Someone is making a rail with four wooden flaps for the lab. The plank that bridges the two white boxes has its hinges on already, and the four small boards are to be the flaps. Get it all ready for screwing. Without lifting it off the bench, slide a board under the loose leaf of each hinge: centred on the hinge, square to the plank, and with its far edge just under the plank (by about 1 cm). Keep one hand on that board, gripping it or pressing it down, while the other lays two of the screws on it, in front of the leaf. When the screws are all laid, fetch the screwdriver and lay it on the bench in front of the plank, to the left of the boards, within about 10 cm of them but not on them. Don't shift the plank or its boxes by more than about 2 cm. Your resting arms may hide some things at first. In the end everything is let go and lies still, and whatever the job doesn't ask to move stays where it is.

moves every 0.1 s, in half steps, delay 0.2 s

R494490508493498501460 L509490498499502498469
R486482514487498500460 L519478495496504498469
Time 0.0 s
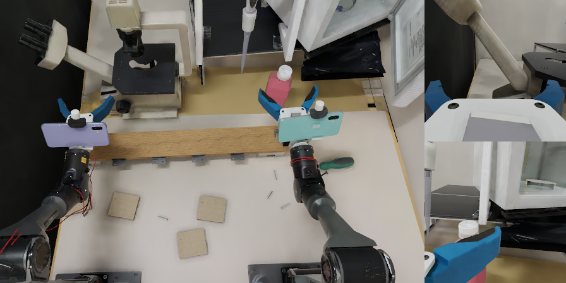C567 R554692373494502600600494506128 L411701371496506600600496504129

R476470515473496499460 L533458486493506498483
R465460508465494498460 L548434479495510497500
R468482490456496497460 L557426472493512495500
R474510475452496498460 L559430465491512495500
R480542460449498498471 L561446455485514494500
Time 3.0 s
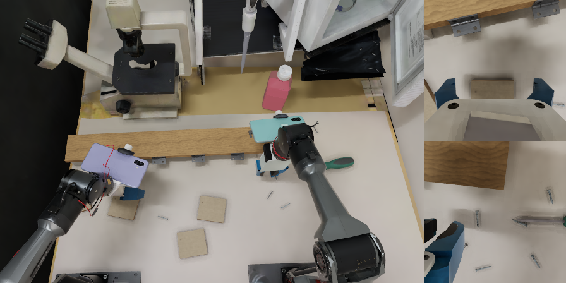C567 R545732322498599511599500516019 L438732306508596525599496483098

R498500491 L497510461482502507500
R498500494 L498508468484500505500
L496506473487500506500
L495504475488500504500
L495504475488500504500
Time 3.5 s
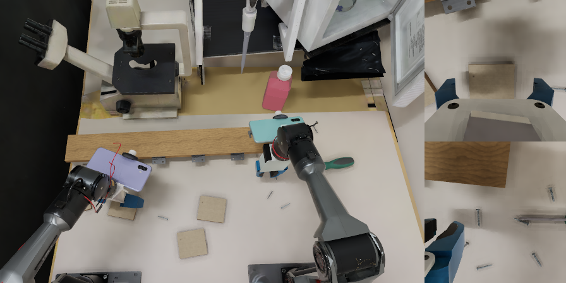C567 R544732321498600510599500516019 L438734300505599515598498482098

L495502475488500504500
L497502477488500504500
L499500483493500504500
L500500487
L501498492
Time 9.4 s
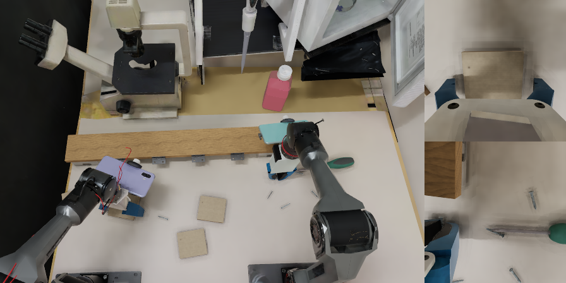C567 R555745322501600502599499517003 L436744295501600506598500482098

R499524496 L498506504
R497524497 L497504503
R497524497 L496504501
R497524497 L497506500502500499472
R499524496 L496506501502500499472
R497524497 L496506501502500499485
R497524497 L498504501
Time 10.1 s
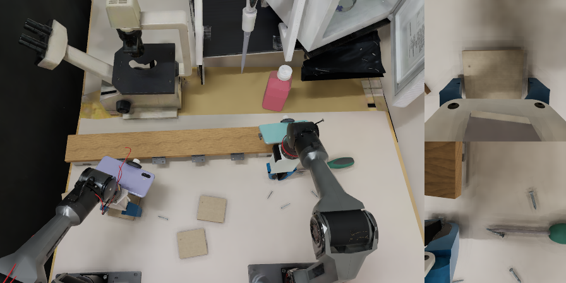C567 R555745322501600502598499517003 L436744295501600506598500483074

R497524497 L498504501
R499524496 L500504500
R497524497 L499504498500502500507
R497524497 L497504500
R497524497 L498504501
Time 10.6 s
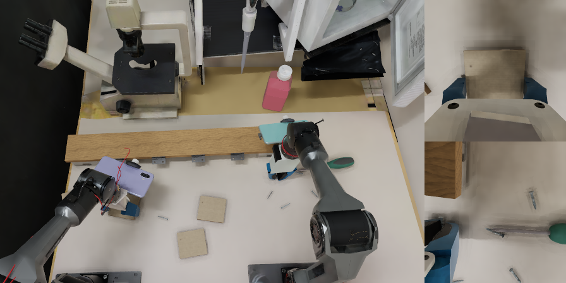C567 R555745322501600502598499517003 L436744295501600507599500483073

R499524496 L499504498
R497524497 L510502510500498500500
R497524497 L519502520500496500500
R497524497 L538500541500492500500
R499524496 L554500557502488499500
R499524496 L563498565500486497500
R497524497 L566498565499486498500
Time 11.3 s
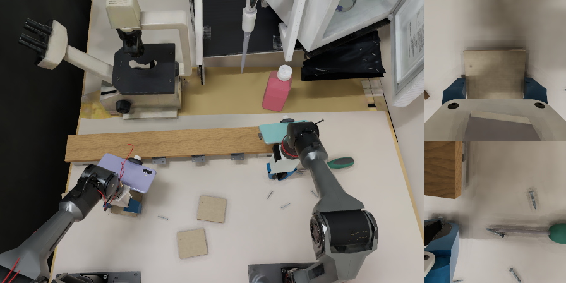C567 R555745322501600502598499517003 L439744300501600507599500486074

R497524497 L567498564499486498500
R497524497 L568498561499486498500
R497524497 L567498557497484500500
R497524497 L567498557497484500500
R499524496 L559498550497486500500
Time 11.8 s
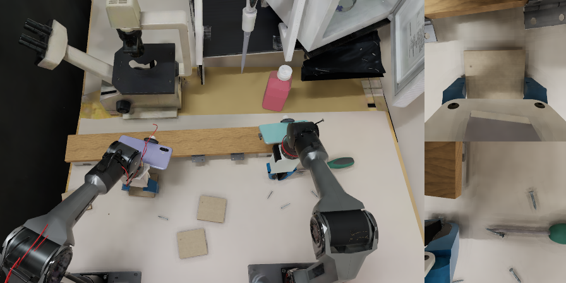C567 R555745322501600502598499517003 L452744314501600508600499496074

R497524497 L554498544497486500500
R499506496 L541498528497488500500
R499488496500496503500 L531500519497490500500
R493476495501492504500 L521500506497494500500
R486464496502488506500 L513500500
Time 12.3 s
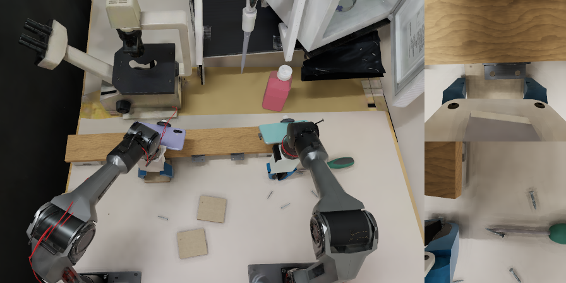C567 R555745323501600502598499518003 L460744324501600508600498505074

R472462497505486506500 L512500496
R459466497506484508500 L510500497
R445476496506484508500 L510500497
R437480495508484509500 L510500497
R435484496509484508500 L507500496
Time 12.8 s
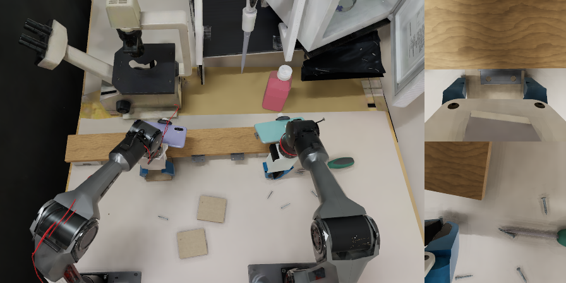C567 R548740322496600503597503525003 L461744325501600508600499506074

R433486498509484508500 L505500496
R435488496508484506500 L502500496498500501514
R433488498509486508500 L502500496498500501513
R435488499509486508500 L500478497500500500507
R434486502512488508500 L497452500
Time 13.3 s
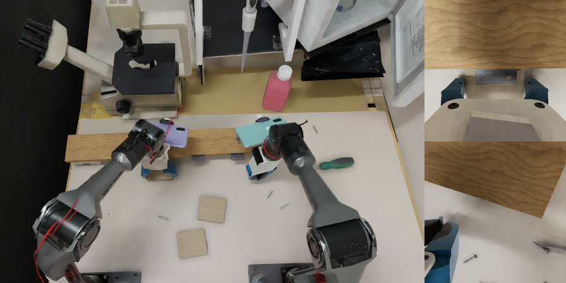C567 R535738320490599505593507537003 L462744324500600507600499506086

R433486503512488508500 L497450500503500495500
R431484504512488508500 L496454501507502489500
R431486504512488508500 L493466501505504478500
R431484504512488508500 L487478497502506467500
R430484506513488510500 L483486495501508458500
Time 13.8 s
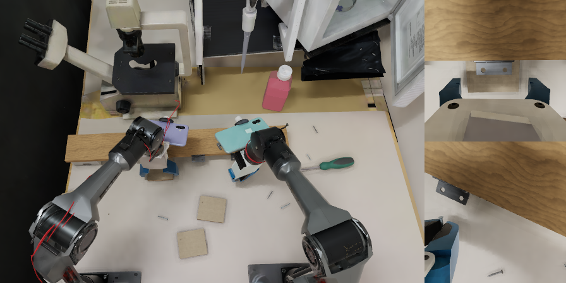C567 R521737319485599508588509546003 L462738323504600506600495505086

R430484506510488510500 L487490500505508452500
R430484506510488510500 L488490502509508451460
R430486506512488508500 L490488503509508451460
R430490506512488508500 L490488503510508453460
R430490506512488508500 L490486503510508453460
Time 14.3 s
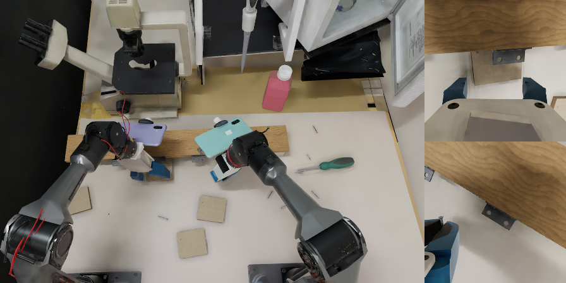C567 R507735318479597512583511555003 L459738320535594503594465502052

R431490507512488508500 L490486503511506460467
R431488507512488508500 L491488505510504468484
R431488507512490508500 L496492498505502481500
R433488506511490507500 L499496496502502490500
R435488506512488506500 L501512494
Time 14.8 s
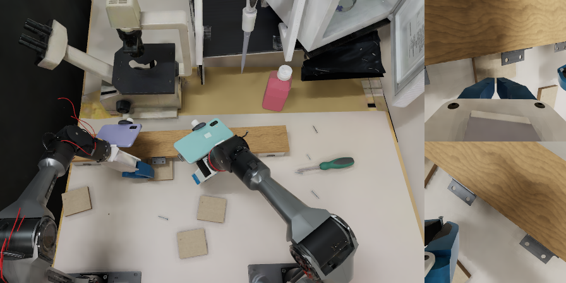C567 R493733317473595515576511564003 L456736321558581507582442496003

R439490508513488507500 L501524494
R446490510515488506500 L499534496
R453490512515488506500 L497538503
R460490512515488506500 L497528505
R466490512515488506500 L497516505
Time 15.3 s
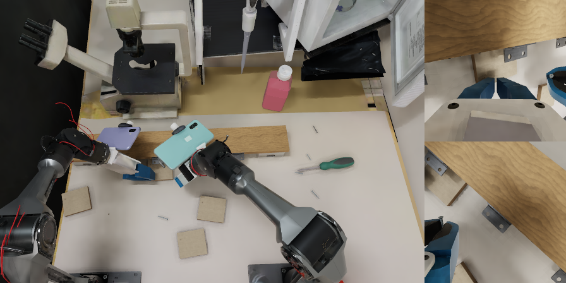C567 R481732316468593518570510570003 L457740320559580505580441496003

R477492513512492506500 L494510505
R479494512512490506500 L493510504
R480494511511490504500 L491510505
R484496508511490504500 L493510504
R485498507510490502500 L494510502
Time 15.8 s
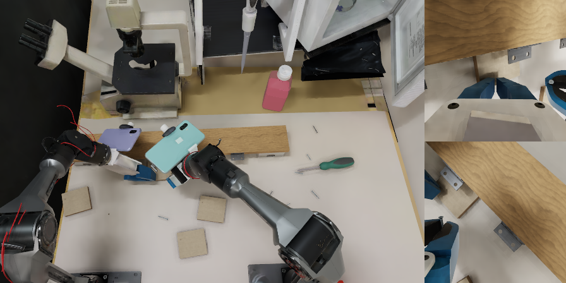C567 R476731317464591522566508575003 L458740320560580506580440495002

R484498508513490503500 L496508501
R485498507510490502500 L496508501
R488498507510492502500 L496508501
R492498506510494502500 L494508502
R494500505507496502500 L494508499
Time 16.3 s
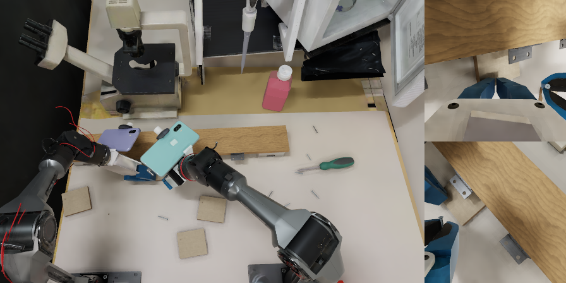C567 R473731317461589523562506578003 L458741320561579506580440496002

R498498507506496501500 L496508501
R499496508506496501500 L496508501
R499496508506498501500 L494508502
R499496508 L494508502
R498496507 L496508501
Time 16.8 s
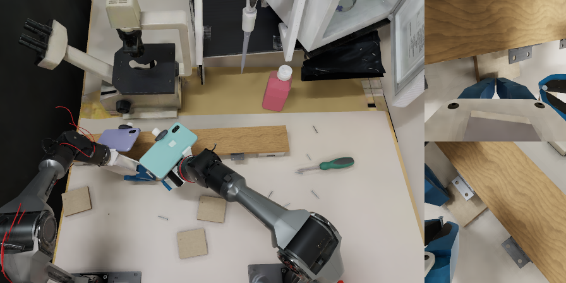C567 R472731316461589524561506579003 L458741320561579506580440496002

R501498504 L496508501
L496508501
L494508502
L494508499
R498496501 L494508502
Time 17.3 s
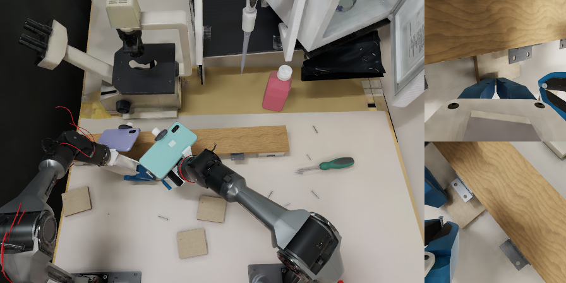C567 R472732317461589525561505579003 L458741320561579506580440496002

R498496501 L494508502
L494508502
L494508499
R497504505501502502500 L496508501
R493510511503506500500 L496508501
R490522519506514501500 L494508502
R489532522506518498500 L494508502
R493534516503516497500 L496508501
R496534514502514499500 L494508502
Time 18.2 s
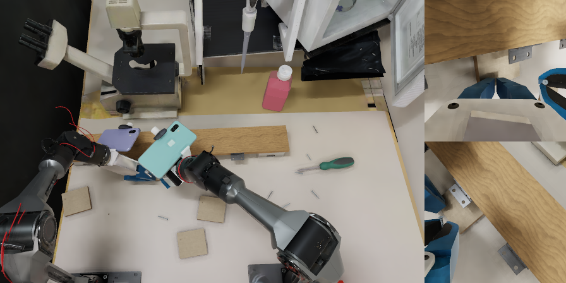C567 R470732320461587531564502577003 L458741320561579506580439496002

R494532512500512500500 L494508502
R495530509500510500500 L496508501
R495530507499508498500 L496508501
R497530505 L494508502
R497530505 L493508501
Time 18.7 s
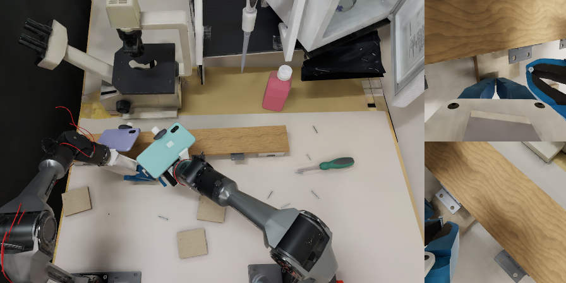C567 R469736323463586535569500573003 L458741320561579506580439496002

R497524503 L494508499
R498522501 L496508501
R500520500 L494508502
R500518500 L494508502
R502518499 L496508501
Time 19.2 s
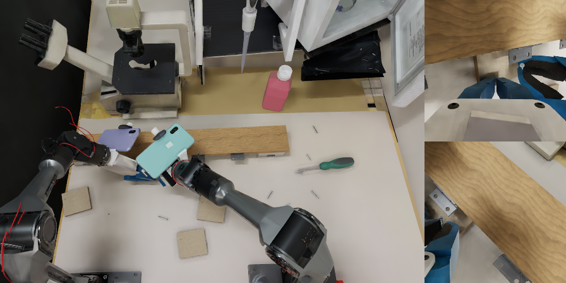C567 R468739323464586536569499572003 L458741320561579506580439496002

R503516497 L496508501
R503514497 L496508501
R503514497496502498514 L494508502
R503514497497502500506 L494508502
R502512499 L494508502
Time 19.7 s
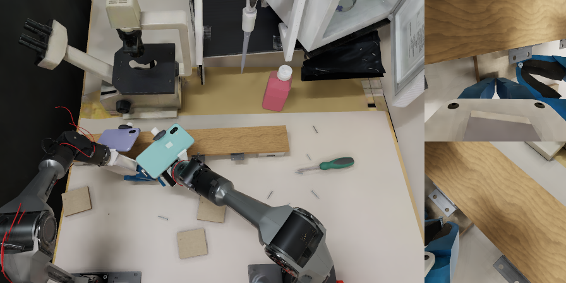C567 R468739323464586536569499572009 L458741320561579506580439496002

R502508499 L496508501
L496508501
L494508502
L494508502
L496508501
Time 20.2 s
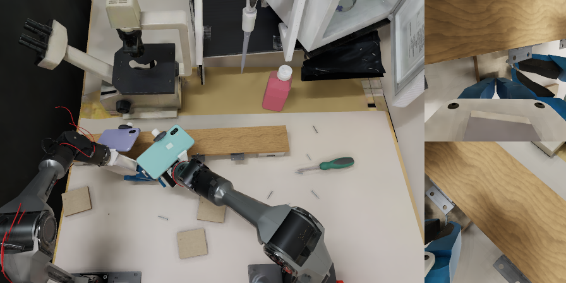C567 R468741323464586535569500572009 L458741320561579506580439496002

L496508501
L494508502
L494508502
L493508501
L496508501
L496508501
L496508501
R503492495 L494508502
R507482489500498497500 L494508502
R513478469499494496500 L496508501
R519474451498488494500 L496508501
R520480430498480491500 L494508502
R518490418497476490500 L494508502
R519498415496472488500 L496508501
R518500421496472488500 L496508501
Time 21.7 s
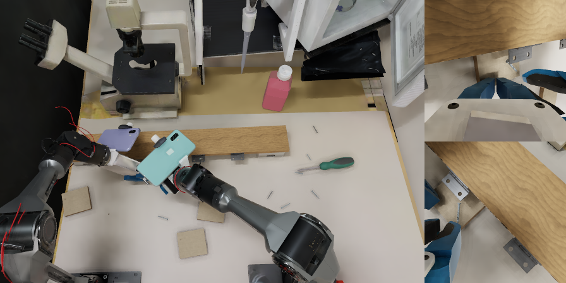C567 R471738314464588531564499577009 L458741320561579506580439496002

R514498445498480491500 L494508502
R513496453498480494509 L494508502
R511496457498478494509 L496508501
R511496466498480494505 L496508501
R509496467498480494500 L493508501
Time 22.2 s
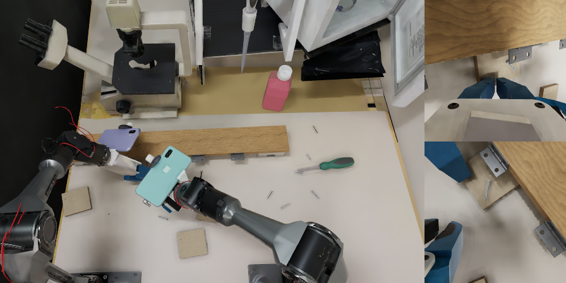C567 R473738302465591523552498585017 L458741320561579506580439496002

R510496468498480494500 L494508502
R510496471498480494500 L496508501
R508496472498480494500 L494508502
R508496475498482494500 L496508501
R508494475498482494500 L494508499
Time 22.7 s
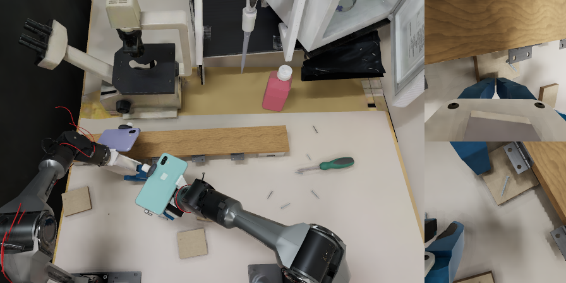C567 R474739297465592517542499591018 L458741320561579506580439496002

R505492481499484496500 L493508501
R503492482499484498500 L496508501
R500490484499486498500 L494508502
R501490489499490498500 L496508501
R502490493500494500500 L496508501
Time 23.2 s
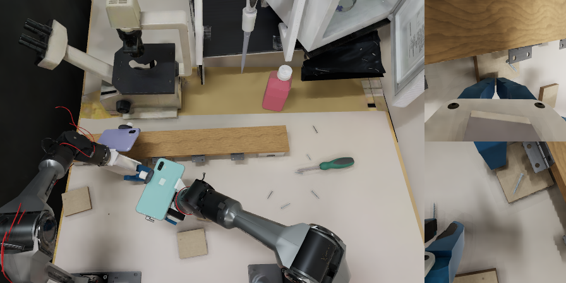C567 R475739293466593512533500594018 L458741320561579506580439496002

R502490496 L493508501
R500490497 L493508501
R502492499 L496508501
R502492499 L496508501
R502494499 L493508501
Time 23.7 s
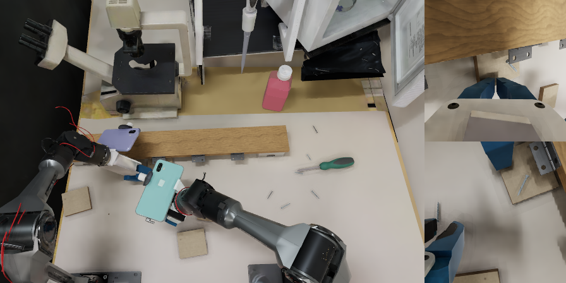C567 R475739293466593511531500595018 L458741320561579506580439496002

R503496497 L494508502
L496508501
L494508499
L493508501
L494508502
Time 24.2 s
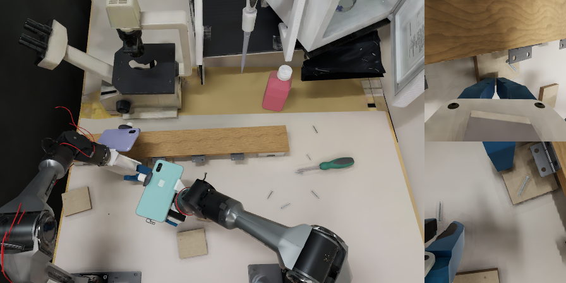C567 R475738292465593511530500595018 L458741320561579506580439496002

R489504496500498500500 L496508501
R480508491 L494508502
R466514487 L493508501
R455522483499496498500 L496508501
R458528490 L496508501
R465530498 L494508502
R477532503 L494508499
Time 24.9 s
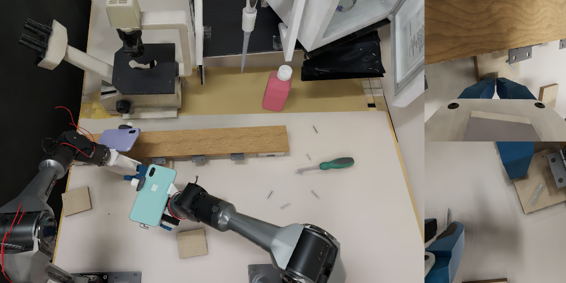C567 R470740289466593509527501596018 L458741320561579506580439496002

R485532507 L493508501
R489526509 L494508502
R495524507 L496508501
R498520504 L494508502
R501518502 L494508502
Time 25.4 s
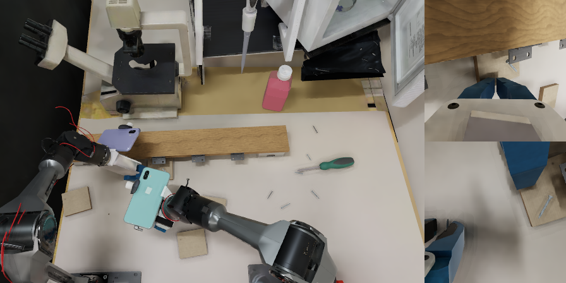C567 R466744289465593509527501596018 L458741320561579506580439496002

R503520500500500497495 L496508501
R504520502500500497495 L496508501
R504520502500500497495 L494508502
R504518499500500497495 L494508502
R506518498499500496495 L496508501
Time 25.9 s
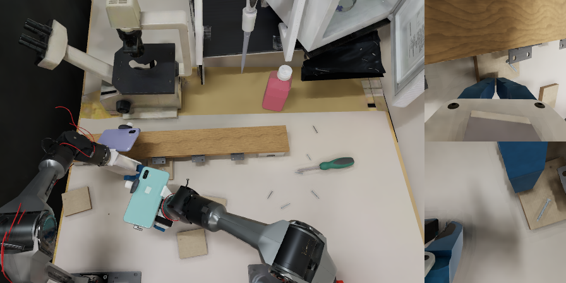C567 R466744290464593510528500596012 L458741320561579506580439496002

R507516496499500496495 L496508501
R508516494499500496495 L494508502
R508516494 L494508499
R509516492 L494508502
R509516492 L494508502
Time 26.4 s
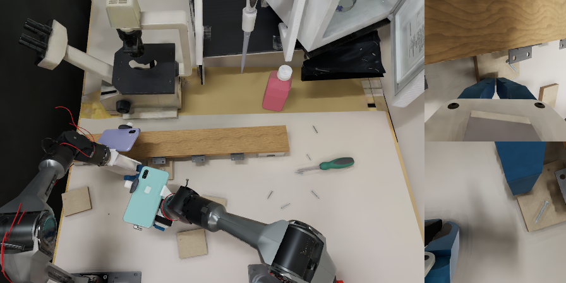C567 R465744290463592511527499596003 L458741320561579506580439496002

R509516492497500497508 L494508502
R506496492 L496508501
R506478495 L493508501
R508468494 L494508502
R505458496 L496508501
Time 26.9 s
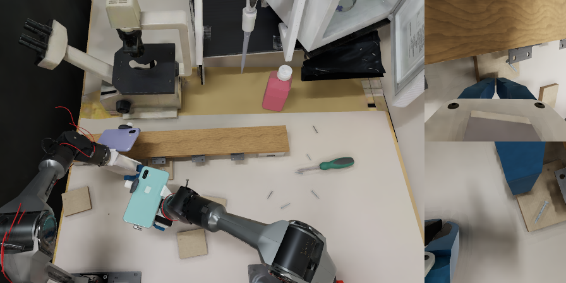C567 R466744290464593511527499596003 L458741320561579506580439496002

R496460501 L496508501
R494466505 L493508501
R492472506 L496508501
R492476506 L496508501
R494476505 L494508502
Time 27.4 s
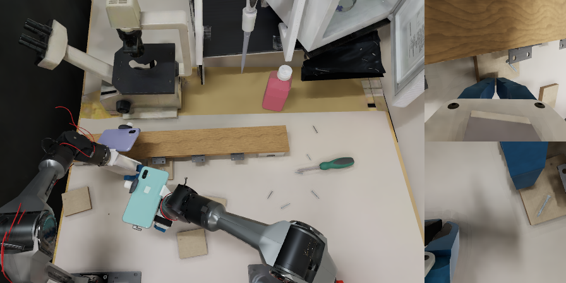C567 R467742289467594509527501596003 L458741320561579506580439496002

R492476506 L493508501
R494480505 L494508502
R495488504 L496508501
R498494501 L494508502
L494508502
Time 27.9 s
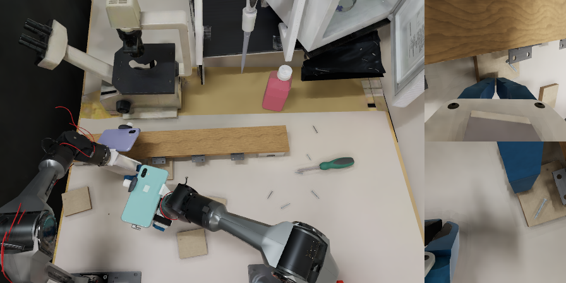C567 R466739289465593510527500596003 L458741320561579506580439496002

L496508501
L493508501
R501500507500506500500 L494508502
R501498514501514502500 L494508502
R501498530504526505500 L494508499
R500496544506536508500 L494508499
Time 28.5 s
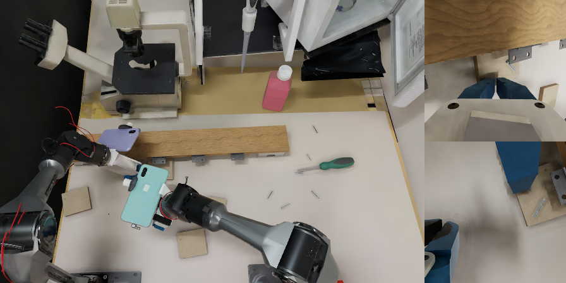C567 R467739290466593511530500595003 L458741320561579506580439496002

R500498554509544511500 L496508501
R501498556509546514500 L494508502
R501500556507546515500 L493508501
R500498557507544518500 L496508501
R501498564506534513500 L496508501
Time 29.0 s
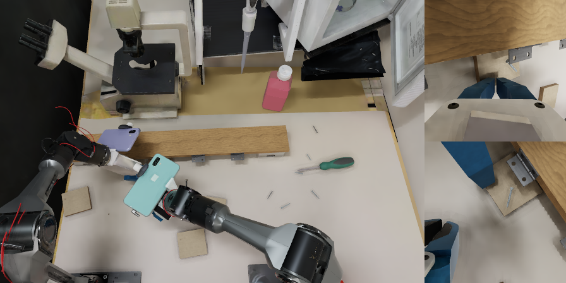C567 R467738299466590526556497583003 L458741320561579506580439496002

R501496571504526512500 L493508501
R502496576504514507500 L494508502
R500498572501506504500 L496508501
R496502552 L494508502
R496506539 L494508502
